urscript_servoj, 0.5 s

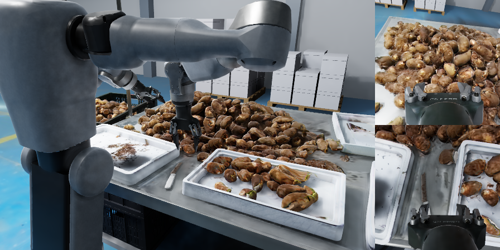R joints -147 -7 89 139 141 -38 66, 267 -276 114, 15 0 -99, 14 -99 2, 63. L joints 41 -64 16 -121 -89 34 -78, 515 9 181, 75 -20 -63, -12 -98 17, 75. Camera -513 -703 530, 82 45 -35, 48 -88 0
servoj([-2.5605, -0.1150, 1.5478, 2.4281, 2.4646, -0.6710, 1.1522]) # right
rq_move(97) # right
servoj([0.7121, -1.1237, 0.2849, -2.1119, -1.5489, 0.5954, -1.3562]) # left
rq_move(66) # left

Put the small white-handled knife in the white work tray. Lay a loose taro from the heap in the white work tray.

servoj([-2.5747, -0.2330, 1.5349, 2.4290, 2.5366, -0.7187, 1.1661]) # right
rq_move(149) # right
servoj([0.5746, -1.2023, 0.3994, -1.9307, -1.5642, 0.4984, -1.3329]) # left
rq_move(84) # left
